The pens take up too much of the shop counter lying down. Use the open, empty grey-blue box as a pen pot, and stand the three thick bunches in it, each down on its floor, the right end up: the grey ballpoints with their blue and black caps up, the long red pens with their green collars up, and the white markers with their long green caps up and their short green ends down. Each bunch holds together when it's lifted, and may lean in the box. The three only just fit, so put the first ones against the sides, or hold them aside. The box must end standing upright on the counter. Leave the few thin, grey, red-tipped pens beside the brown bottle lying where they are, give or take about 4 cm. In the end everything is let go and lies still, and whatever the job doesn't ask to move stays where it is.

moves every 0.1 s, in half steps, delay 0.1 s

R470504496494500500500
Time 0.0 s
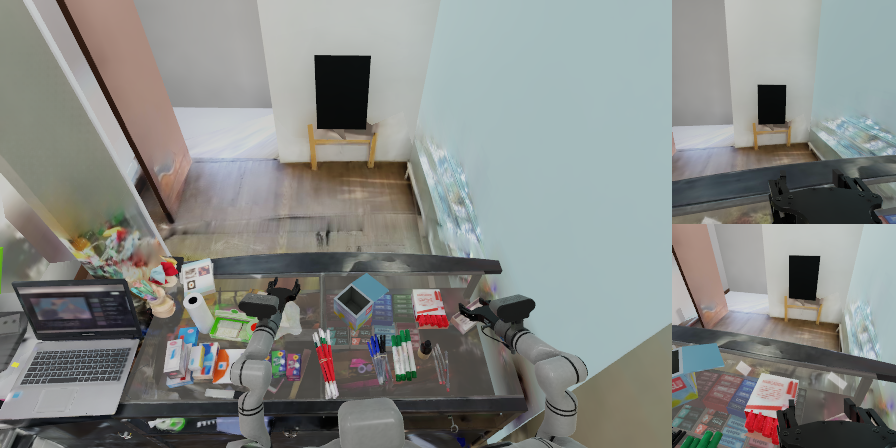C547 R599732382480558579597498526062e623728291 L461735405514530594599498486062e450751291

R440506491485500500500
R426502491486498498500
R459496497493498496500
R458498494493498496500
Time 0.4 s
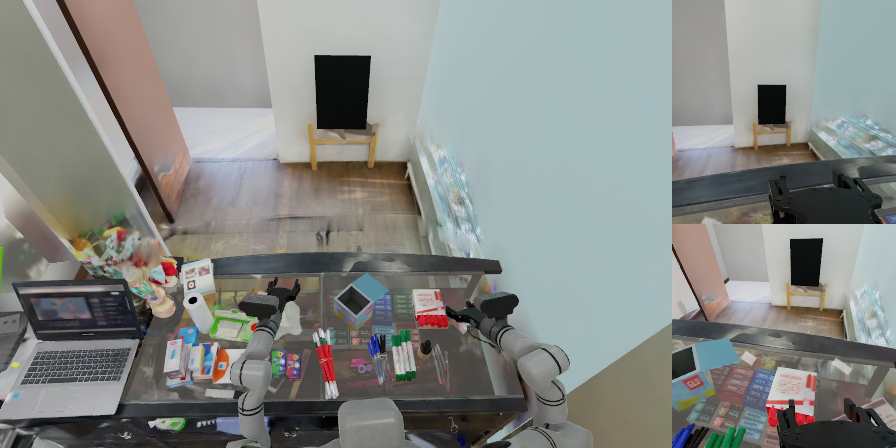C547 R588734380480564574597501525062e622724299 L461735405514530594599498486062e450751291

R442506492486500498500
R426502491486496498500
R457496496494498498500
R455498496492498498500
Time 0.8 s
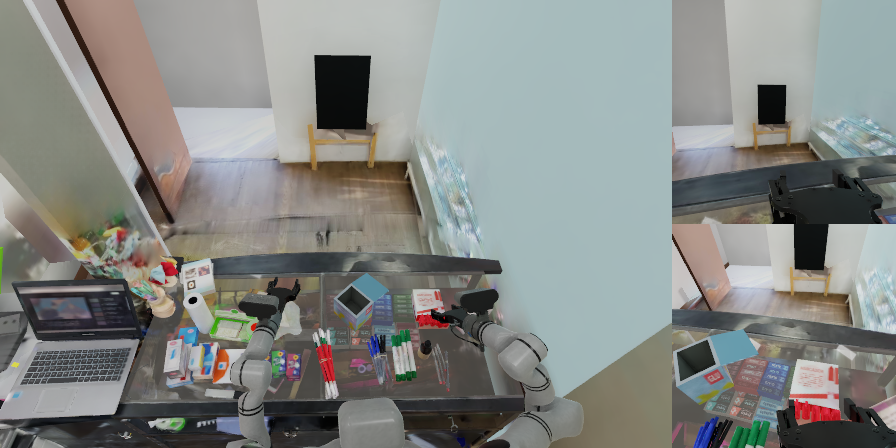C547 R577735379480571568597504525062e619718309 L461735405514530594599498486062e450751291

R442506492486500498500e484454549
R426500491486498498500e478444554
R459496497494498498500
R457496496492498498500
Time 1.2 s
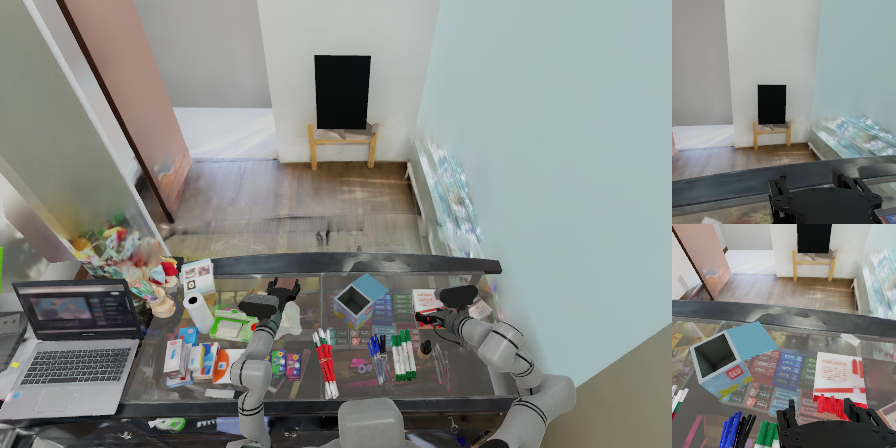C547 R566736377480577561597506525062e615711318 L461735405514530594599498486062e450751291

R442504492485500500500
R424500491485498500500e460448547
R454500493492498500500e488456521
R457494496494498498500
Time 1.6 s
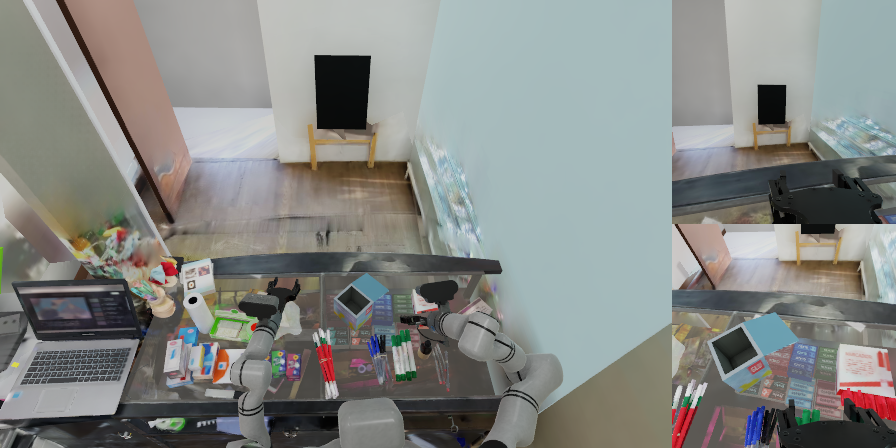C547 R555738375480582554597508523062e609705324 L461735405514530594599498486062e450751291

R444502492485502500500
R422502488484498499500
R452502493492498500500e474468518
R450502492492498500500e477466514
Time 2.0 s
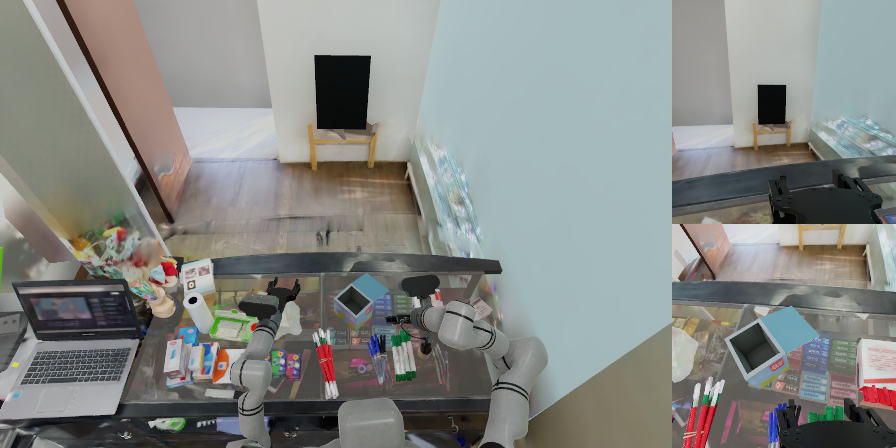C547 R543739373480587546597510523062e599699331 L461735405514530594599498486062e450751291

R443502494487500501500
R424502491485498502500
R453504491489500501500
R453506491490498499500
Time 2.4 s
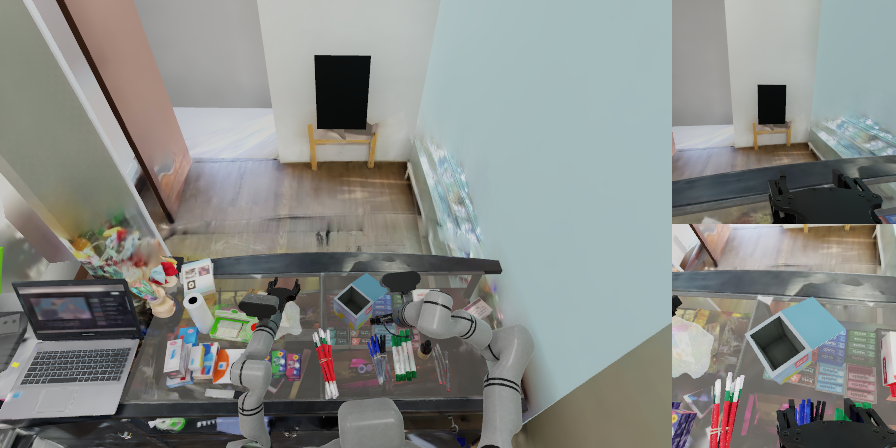C547 R532739372480590539597512521062e591694334 L461735405514530594599498486062e450751291

R441512489485500500500e449478512
R425512487483498501500e438476512
R454504493492500500500
R455510491492500500500
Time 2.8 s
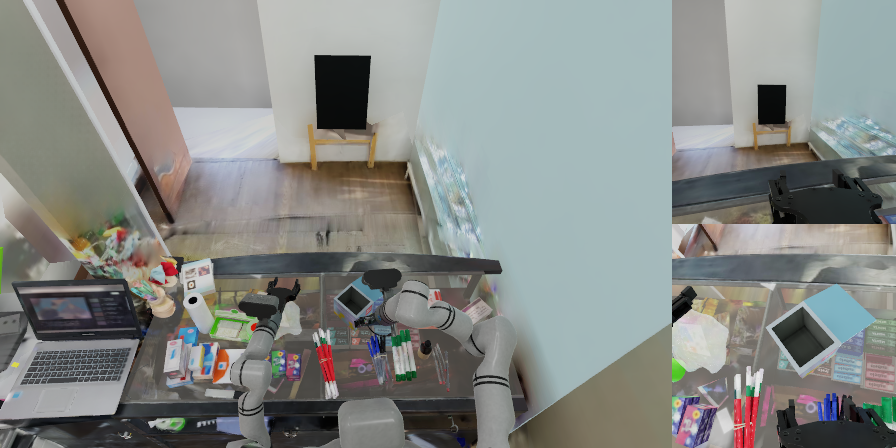C547 R521741370480593530597514520062e581691336 L461735405514530594599498486062e450751291

R441518489485500500500
R427522487483498501500
R455512491489500501500
R457518490490500499500
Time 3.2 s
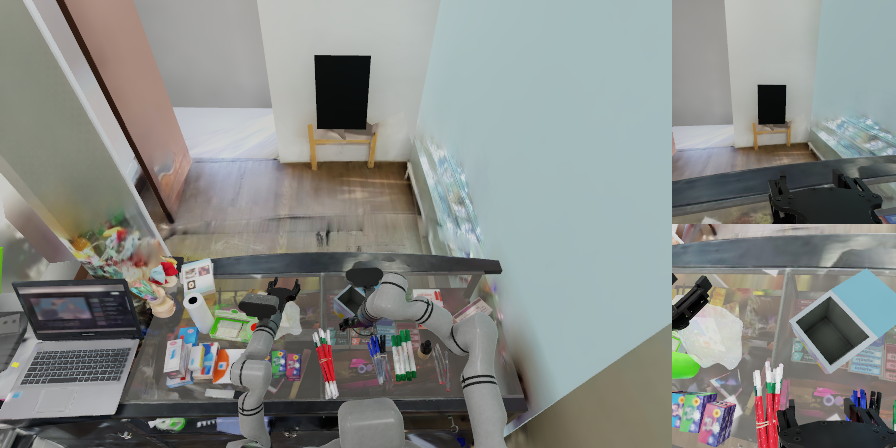C547 R511745368480596521597516518062e570690336 L461735405514530594599498486062e450751291

R444528490485500500500
R437530486484498499500
R459520490490500499500
R467518491492500500500
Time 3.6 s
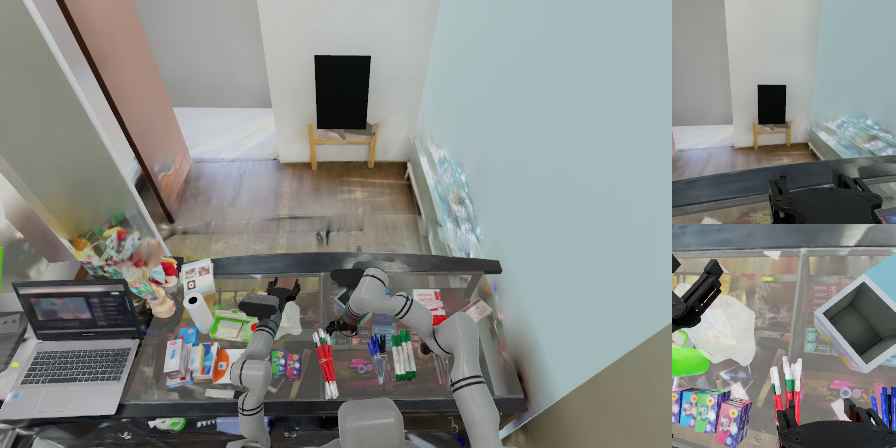C547 R501750367480597513597517517062e561689335 L461735405514530594599498486062e450751291

R471522494492500500500
R471522494492500500500
R477518493494500500500
R481514495
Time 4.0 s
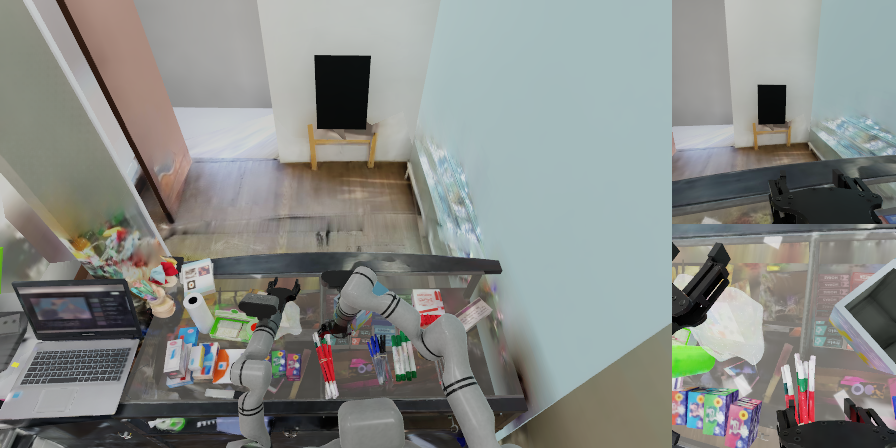C547 R497753366480598508597518516062e555689333 L461735405514530594599498486062e450751291

R485510496496500501500
R486508498
R486508498496500501500
R487508496
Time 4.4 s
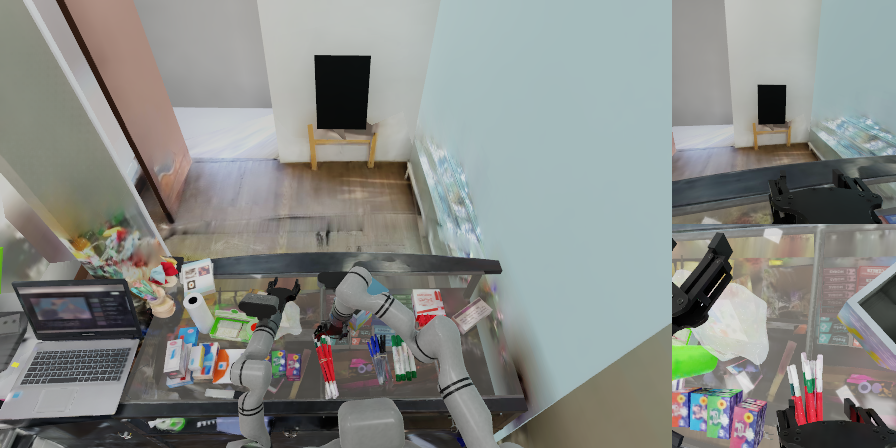C547 R493756366480598505597519515062e551689332 L461735405514530594599498486062e450751291

R487508496496500499500
R490506497
R495502496
hold
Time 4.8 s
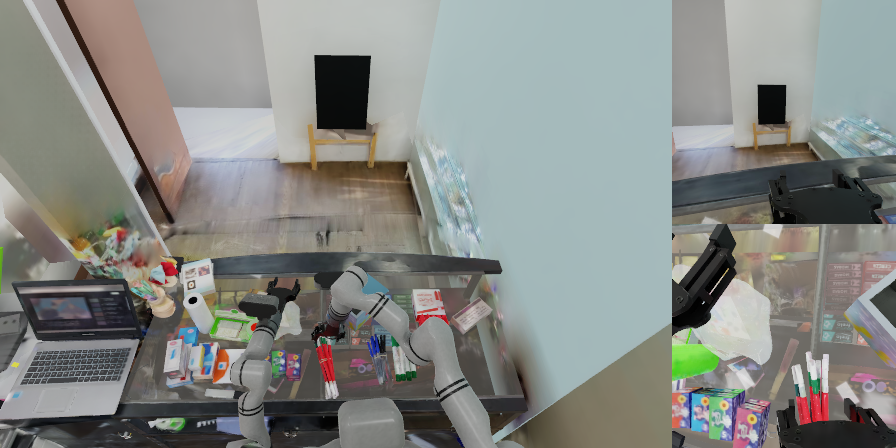C547 R492757365481598503597519515062e548688331 L461735405514530594599498486062e450751291

hold
hold
hold
R498518499
R496536499
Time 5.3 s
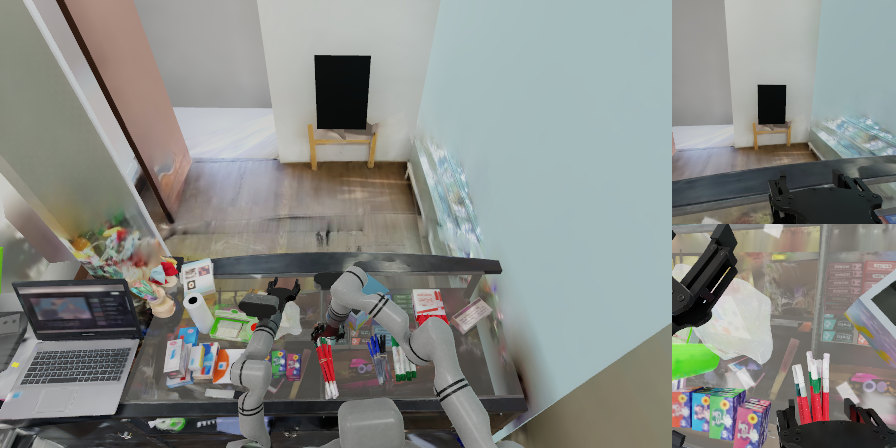C547 R492758365480598503597519515062e548689331 L461735405514530594599498486062e450751291

R499530498
R496526499
R496526501
R496528499
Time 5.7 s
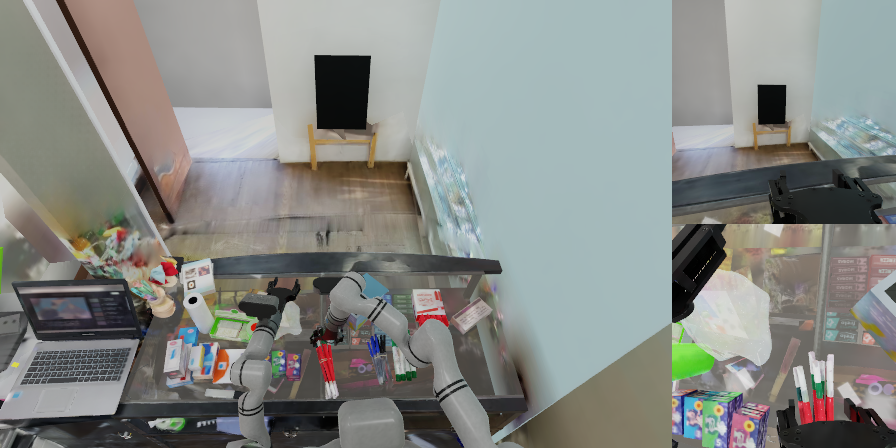C547 R491764365480598503597519515062e548692331 L461735405514530594599498486062e450751291

R498522501
R498514501
R499514502
R499516502
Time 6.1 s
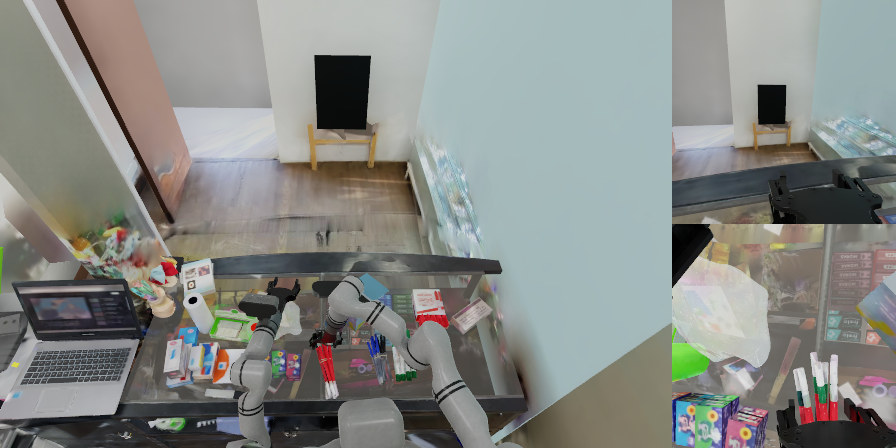C547 R490767365480598503597519515062e548694331 L461735405514530594599498486062e450751291

R500516500
R499516502
R499512502
R500508500
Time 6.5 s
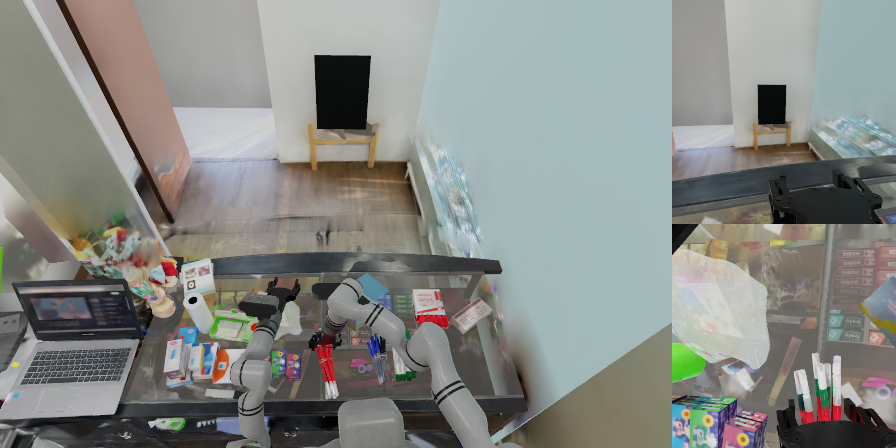C547 R490770365480598503597519515062e547696330 L461735405514530594599498486062e450751291

R502504501
R499502502
hold
hold
